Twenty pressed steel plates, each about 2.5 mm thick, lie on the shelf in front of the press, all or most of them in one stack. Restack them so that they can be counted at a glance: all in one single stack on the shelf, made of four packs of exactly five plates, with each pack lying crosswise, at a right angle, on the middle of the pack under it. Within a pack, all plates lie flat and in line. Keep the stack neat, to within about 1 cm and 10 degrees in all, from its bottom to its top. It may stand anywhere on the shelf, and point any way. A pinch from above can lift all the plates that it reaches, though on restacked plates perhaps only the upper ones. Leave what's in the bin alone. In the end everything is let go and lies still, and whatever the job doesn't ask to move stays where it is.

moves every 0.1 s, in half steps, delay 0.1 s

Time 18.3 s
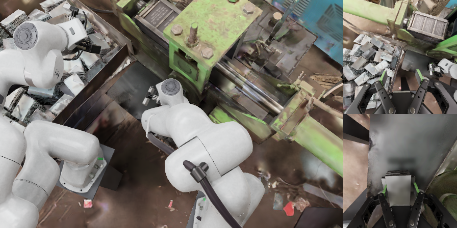C574 R498838353499600503538498593082e520686280 L424747392519588543593497464087e385702247

R510500481494498496500
R510496481494498496500
R511490483494498496500
R510492481492498496500
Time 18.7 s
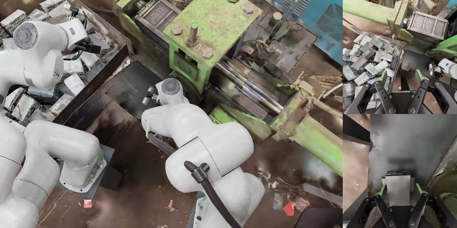C574 R497837353498600503538498593088e521686279 L424747392519588543593497464087e385702247

R512494481493496494500
R514498480493496494500
R515504482493496494500
R516506479493496494500
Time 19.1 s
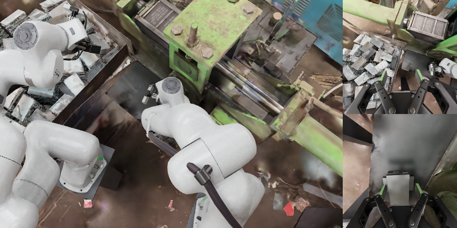C574 R497835354497600503538499593088e522685279 L424747392519588543593497464087e385702247

R516508479493496494500
R516508479493496494500
R513506484495498493500
R509504488
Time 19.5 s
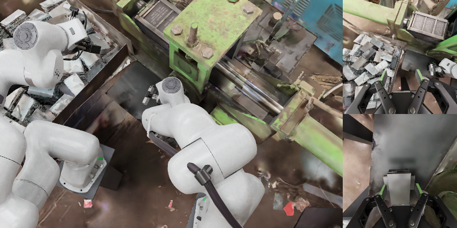C574 R498836352499600501536500593088e522685279 L424747392519588543593497464087e385702247

R502502493
R499500496
R497500499
hold
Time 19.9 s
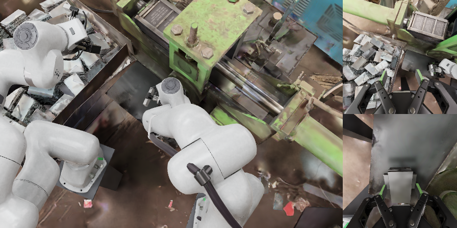C574 R499836351500600500536500593088e522685278 L424747392519588543593497464087e385702247

hold
hold
hold
hold
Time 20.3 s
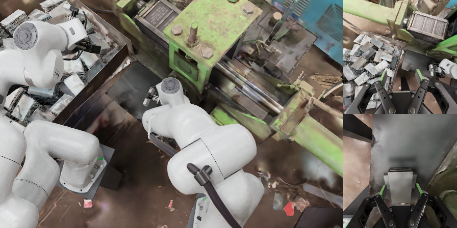C574 R499836351500600500537500593088e522685278 L424747392519588543593497464087e385702247

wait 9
R500500500500500500460
R500500500500500500460
R500500500500500500460
R500500500500500500460
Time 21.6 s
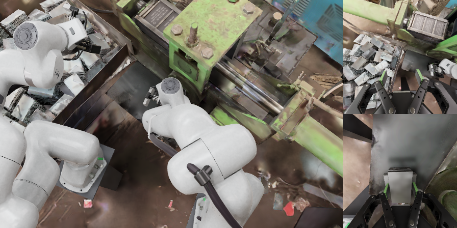C574 R499836351500600500537500593064e522685278 L424747392519588543593497464087e385702247

R500500500500500500460
R501500502501500502460
R501494502501500502460
R501486502501500502460
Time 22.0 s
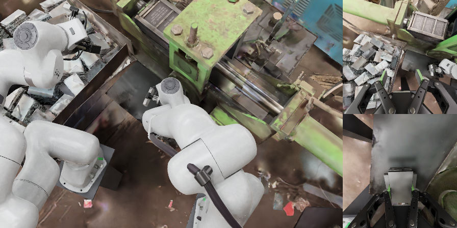C574 R499836351500600500537500593056e522685278 L424747392519588543593497464087e385702247

R501478502
R501468502
R503464501
R503460501
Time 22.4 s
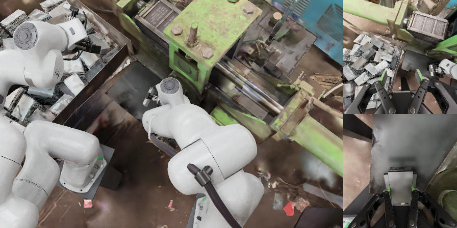C574 R499836351501600500536500593056e522685278 L424747392519588543593497464087e385702247

R503458501
R500458500
R494458502502500506490
R489460504502500506490
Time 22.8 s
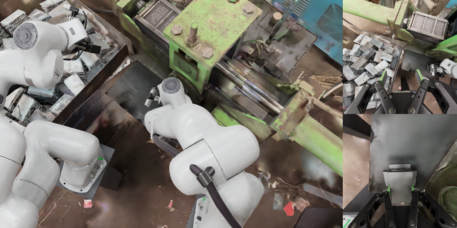C574 R502835350503600499536500593056e523684277 L424747392519588543593497464087e385702247

R486462507502500506490
R484462508503500508490
R484464510503500508490
R484464510503500508490
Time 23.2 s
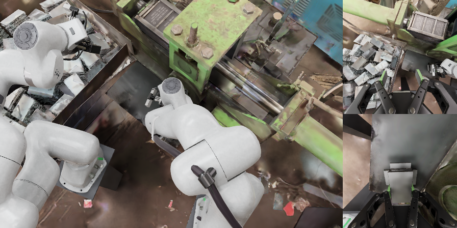C574 R502835350503600499536500593056e525683277 L424747392519588543593497464087e385702247

R486466507502500506490
R491474505
R494486502
hold
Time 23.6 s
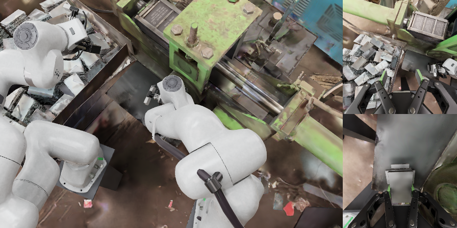C574 R500830351500600499536501593056e527682275 L424747392519588543593497464087e385702247

R502506499
R504510499
R503508501
R501506504
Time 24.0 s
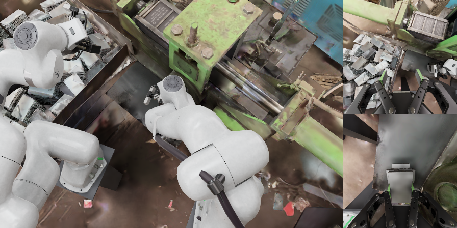C574 R500830350500600499536501593056e528681274 L424747392519588543593497464087e385702247

R500506506
R498506507
R498506507
R498506507
R498504507
R497502510
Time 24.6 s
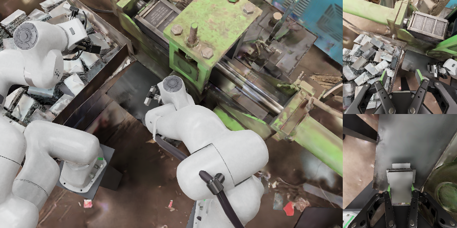C574 R500830350500600499536501593056e527682274 L424747392519588543593497464087e385702247

R497500510
R496500508
R498500505
hold
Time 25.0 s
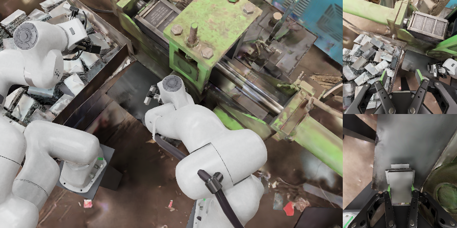C574 R500831351500600500536500593056e527682275 L424747392519588543593497464087e385702247

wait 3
R497502499500492500490
R494504500500484500490
R494506500500476500490
R494506502500470500490
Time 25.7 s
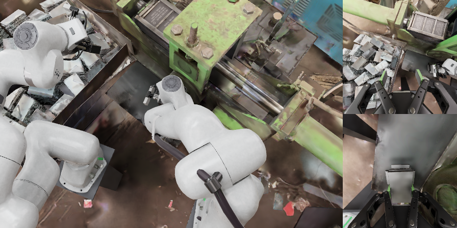C574 R499831351500600500534500594056e526682275 L424747392519588543593497464087e385702247

R499506503500430500490
R502504506500392500490
R507502506501364502490
R510500505498354501490
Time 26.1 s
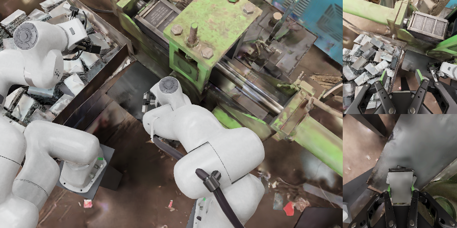C574 R497832350501600500497500600056e526682276 L424747392519588543593497464087e385702247

R512498504498348501490
R510498503498346501490
R507500502500380500490
R506504500500414500490
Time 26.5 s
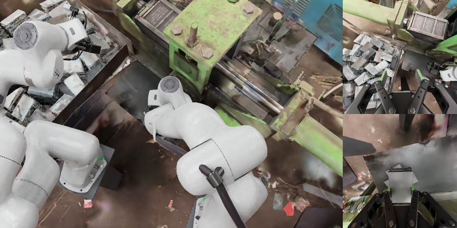C574 R498832351500600500429500571056e528683277 L424747392519588543593497464087e385702247

R506510498500438500490
R505514496498448501490
R507512495498464501490
R509510497498478501490
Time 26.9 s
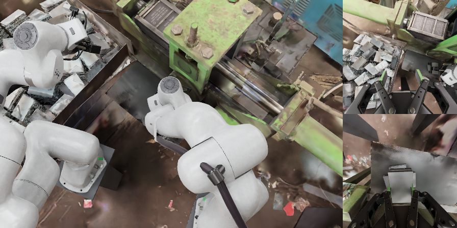C574 R498833351500600500409500542056e528683279 L424747392519588543593497464087e385702247

R508504497500488500490
R508502497500492500490
R508500497
R508500497
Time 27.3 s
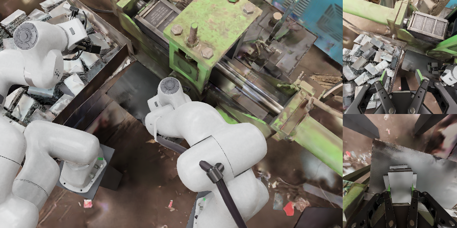C574 R498834351500600500408500539056e528683279 L424747392519588543593497464087e385702247

R508500497
R507500495
R505500496
R502500495
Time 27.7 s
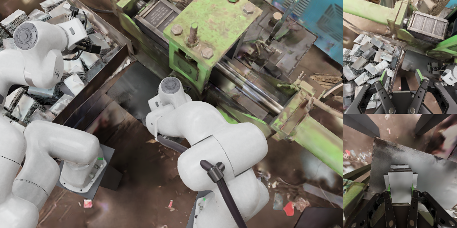C574 R499834352500600500407500537056e528683279 L424747392519588543593497464087e385702247

R502500493
R500500494
R500498496
hold
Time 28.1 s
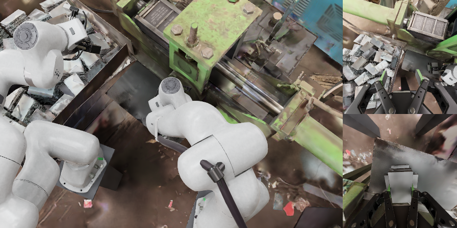C574 R499834351500600500407500537056e528683279 L424747392519588543593497464087e385702247

hold
hold
hold
hold
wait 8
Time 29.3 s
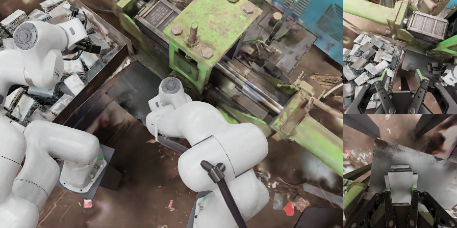C574 R499834351500600500407500537056e528683279 L424747392519588543593497464087e385702247

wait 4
R500506500
R500512500
R500516500
R501522502
R499520503
R498520505
R498518505
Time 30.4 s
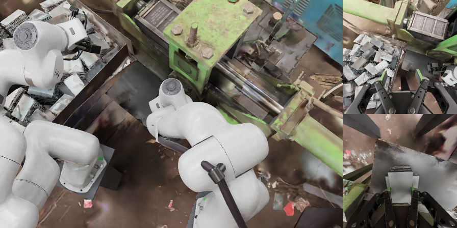C574 R499834350500600500407500537056e528683279 L424747392519588543593497464087e385702247

R496518508
R496518508
R496518508
R496516506
R496512506
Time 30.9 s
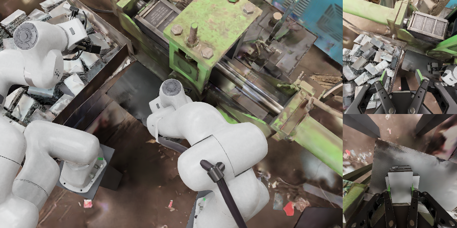C574 R499835350500600500407500537056e528683280 L424747392519588543593497464087e385702247

R494506507
R494504507
R494504507
R495504504
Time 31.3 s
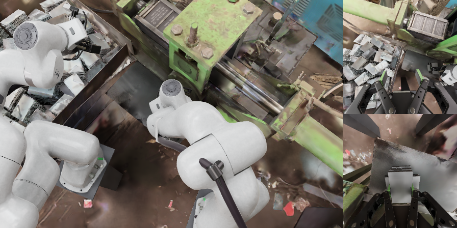C574 R499836351500600500407500537056e528684280 L424747392519588543593497464087e385702247

R497504503
R498504501
R498504501
hold
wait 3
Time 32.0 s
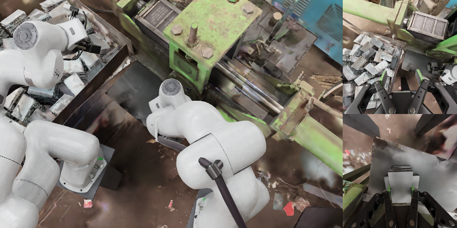C574 R499836351500600500407500537056e527684281 L424747392519588543593497464087e385702247

hold
hold
hold
hold
R499502498498500501533
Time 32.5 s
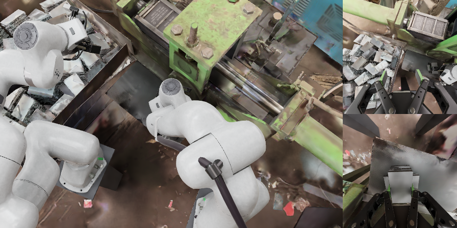C574 R499836351500600500407500538056e527684281 L424747392519588543593497464087e385702247

R499502498500500500533
R500502500500500500533
R501504497500500500526
R510502486497500499513
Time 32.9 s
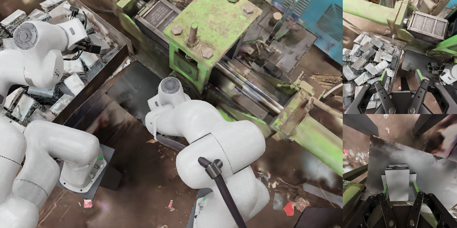C574 R497835353499600501407499537082e527684281 L424747392519588543593497464087e385702247

R515496482
R515488482
R513482483
R513482483
R513480483
R515480482
R514482480
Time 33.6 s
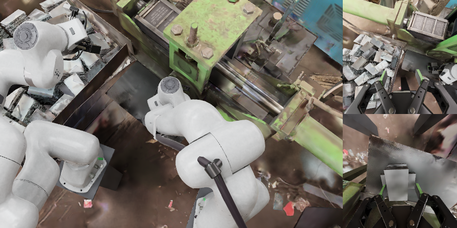C574 R497835353499600501407499537088e527684281 L424747392519588543593497464087e385702247

R514482480
R514484480
R514484480
R515484482
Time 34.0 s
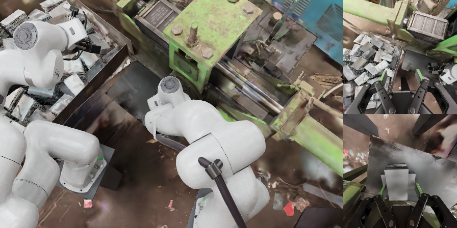C574 R497835353499600500407499537088e528684281 L424747392519588543593497464087e385702247

R513488484
R512494487
R510498492
R506502498
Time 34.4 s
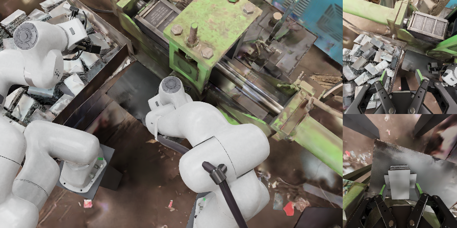C574 R498833351499600499407499538088e529683279 L424747392519588543593497464087e385702247

R503504503
R500504504
R498504505
R498504505
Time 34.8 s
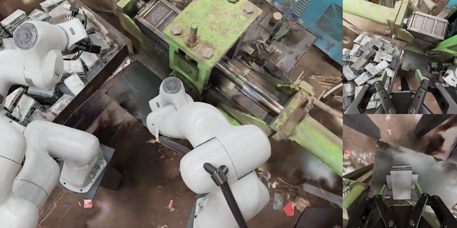C574 R499833350500600499407500537088e530682278 L424747392519588543593497464087e385702247

R498504505
R498504505
R498504505
R498504505
R498504505
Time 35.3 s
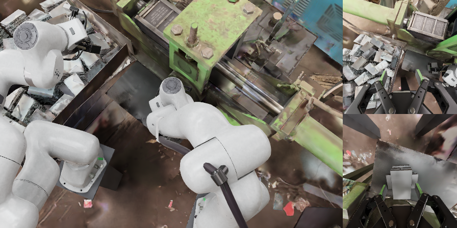C574 R499833350500600499407500537088e530682278 L424747392519588543593497464087e385702247

R498504505
R498504505
R498504505
R498504505
R498504505
R497504503
hold
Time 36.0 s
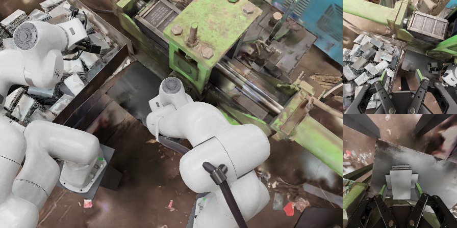C574 R499833351500600500407500537088e529683278 L424747392519588543593497464087e385702247

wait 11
R502496499
R502496499
R502496499
R502496499
R502496499
R502496499
R502496499
R502496499
R502496499
R501496497
hold
hold
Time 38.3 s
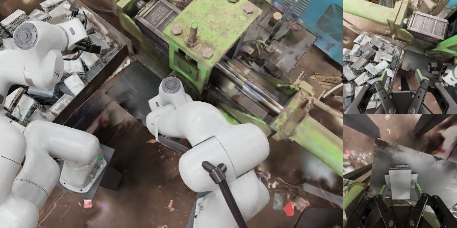C574 R499833351500600500407500537088e529683279 L424747392519588543593497464087e385702247

R500500496
R502500495
R502500495
R502500495
R502500495
R501500497500500500460
R501500497500500500460
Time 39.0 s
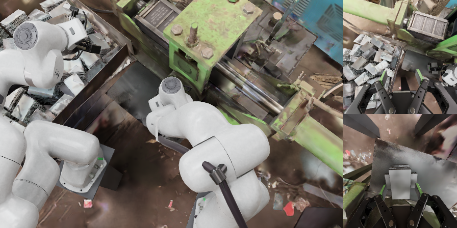C574 R499833351500600500407500537088e529683279 L424747392519588543593497464087e385702247

R502500499500500500460
R500500500500500500460
R501500502500500500460
R501500502500500500460
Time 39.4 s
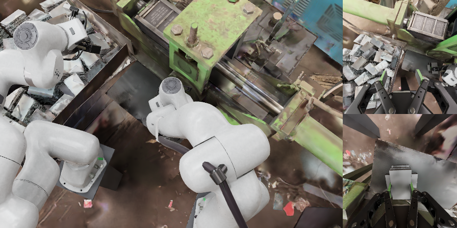C574 R499833351500600500407500537054e529683278 L424747392519588543593497464087e385702247

R501492502500500500460
R501486502500500500460
R501476502
R501468502
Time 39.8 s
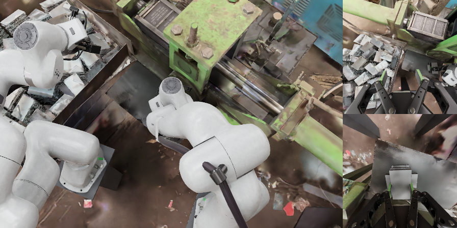C574 R499833351500600500407500537054e529683278 L424747392519588543593497464087e385702247

R500464504
R498460507
R500462513
R502468516
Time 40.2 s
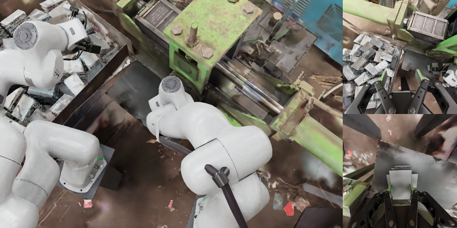C574 R499830350500600499407501537054e530682277 L424747392519588543593497464087e385702247

R502474516
R501478515
R499480513
R498480511
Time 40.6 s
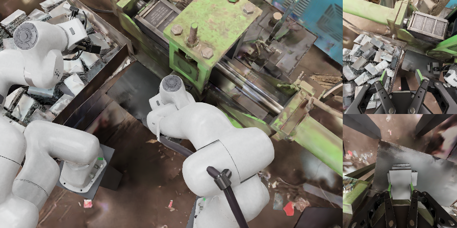C574 R500829351500600499407501538054e531681276 L424747392519588543593497464087e385702247

R496480512
R496480512
R498482511
R498486511
R499492509
R498498505
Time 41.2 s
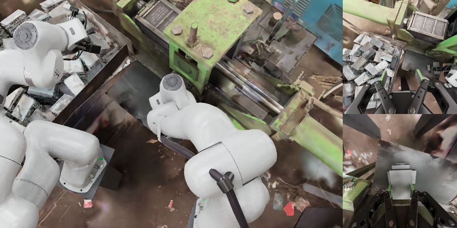C574 R500827352500600500407500538054e532681275 L424747392519588543593497464087e385702247

R497504503
R496506501
R496506501
R496506501
R496506501
R499506503
R499506503
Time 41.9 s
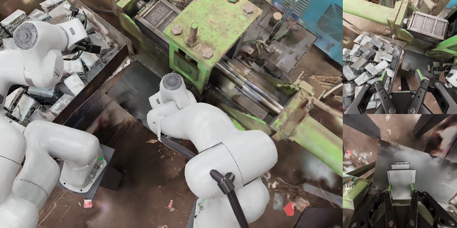C574 R499826352500600500407500537054e532681274 L424747392519588543593497464087e385702247

R501506502
R501504502
R501504502
hold
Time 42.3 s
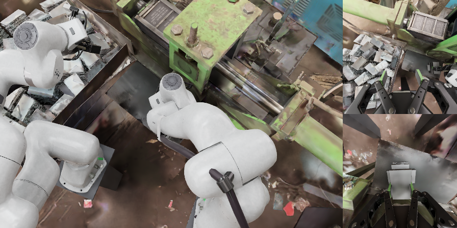C574 R499827352500600500407500537054e532681275 L424747392519588543593497464087e385702247

hold
hold
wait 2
R497500497500508500490
R496502495500518500490
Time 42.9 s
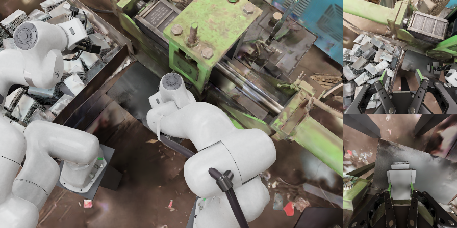C574 R499827352500600500407500538054e532681275 L424747392519588543593497464087e385702247

R495504491500526500490
R494506489500528500490
R494506489500566500490
R497506491500604500490
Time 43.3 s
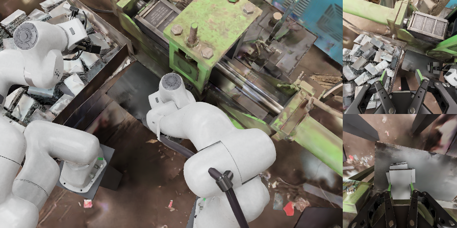C574 R499828352500600500413500550054e532681275 L424747392519588543593497464087e385702247

R497504491500634500490
R497502492500646500490
R497502492500650500490
R500502494500648500490
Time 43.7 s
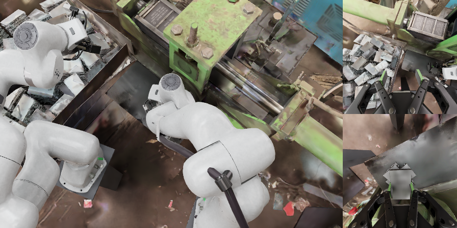C574 R499828352500600500470500595054e531681275 L424747392519588543593497464087e385702247

R500502494500608500490
R499506492498576501490
R499510492498554501490
R499512492498548501490
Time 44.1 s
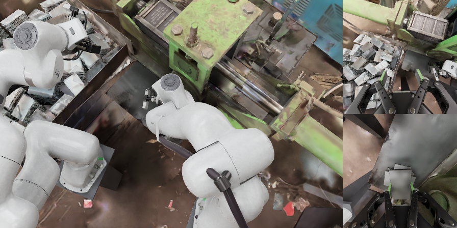C574 R499828352500600501518499598054e531681276 L424747392519588543593497464087e385702247

R497514492498544501490
R495512493499532503490
R494508496499520503490
R492504496501512502490
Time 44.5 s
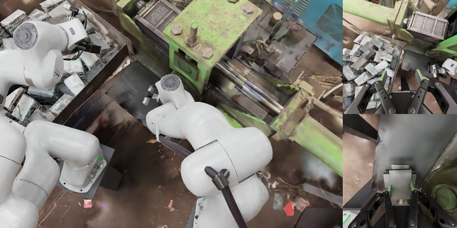C574 R500830351501600500533500594054e530682276 L424747392519588543593497464087e385702247

R491502499501508504490
R491500499501506504490
R491500499501506504490
R491500499
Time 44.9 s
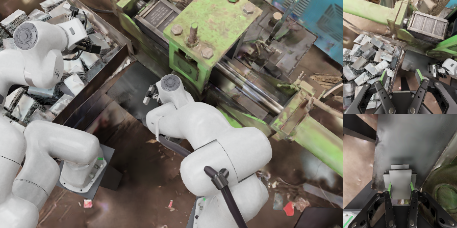C574 R499830351501600499536500593054e530682276 L424747392519588543593497464087e385702247

R493502498
hold
hold
R504502499
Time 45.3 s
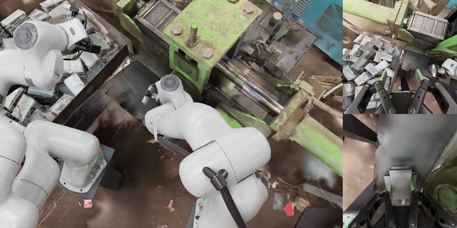C574 R498830351500600500537500593054e529682276 L424747392519588543593497464087e385702247

R504502499
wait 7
R499504498
R501510497
R501510497
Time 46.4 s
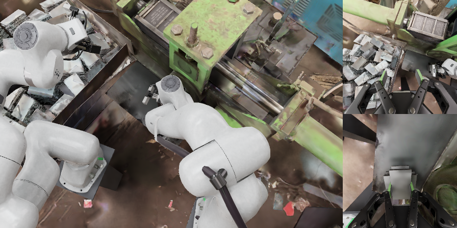C574 R499831351500600500537500593054e529682276 L424747392519588543593497464087e385702247

R500514500
R500518500
R499514503
R498512501
